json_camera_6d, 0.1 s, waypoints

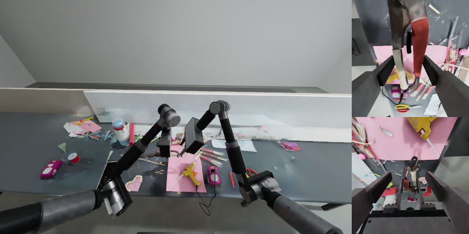R 30 167 633, -43 69 58, -4 63 -77, 55. L -46 200 661, 0 78 63, 3 -63 78, 42. Base. Camera 711, 0 -77 -63
{"right": {"position": [0.030, 0.167, 0.633], "rotation": [0.903, 0.352, 0.247, -0.035, 0.633, -0.774], "gripper": 0.055}, "left": {"position": [-0.046, 0.200, 0.661], "rotation": [-0.999, -0.020, 0.025, 0.032, -0.630, 0.776], "gripper": 0.042}, "base": [0.000, 0.000, 0.000]}

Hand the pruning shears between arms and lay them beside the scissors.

{"right": {"position": [0.021, 0.170, 0.637], "rotation": [0.905, 0.348, 0.245, -0.032, 0.630, -0.776], "gripper": 0.054}, "left": {"position": [-0.046, 0.200, 0.661], "rotation": [-1.000, -0.019, 0.024, 0.031, -0.630, 0.776], "gripper": 0.000}, "base": [0.000, 0.000, 0.000]}
